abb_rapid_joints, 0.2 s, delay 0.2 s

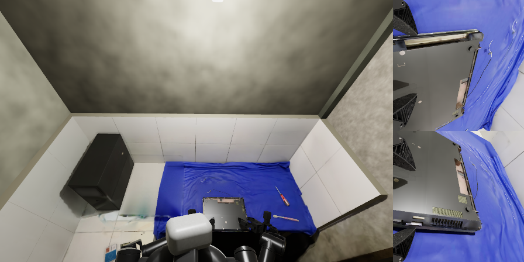R joints 11 -13 -34 -96 -1 48 68, 358 -377 28, 61 54 -58, 22 -82 -53, 92. L joints -16 24 -69 -97 70 2 33, 359 -130 31, 59 -57 -57, -25 -81 53, 92. Camera -45 -29 1367, 70 0 -72, 1 -100 1
T_ROB_R: MoveAbsJ [10.7,-13.3,-33.6,-95.7,-1.2,47.8,68.1], vmax, fine, tool0;
T_ROB_R: g_MoveTo 92.4;
T_ROB_L: MoveAbsJ [-16.3,23.5,-69.4,-97.2,70.4,1.7,32.7], vmax, fine, tool0;
T_ROB_L: g_MoveTo 92.4;

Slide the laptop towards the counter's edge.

T_ROB_R: MoveAbsJ [17.3,-11.2,-31.9,-101.8,-5.1,46.4,68.0], vmax, fine, tool0;
T_ROB_L: MoveAbsJ [-12.9,28.6,-70.9,-103.9,69.0,-0.4,31.5], vmax, fine, tool0;
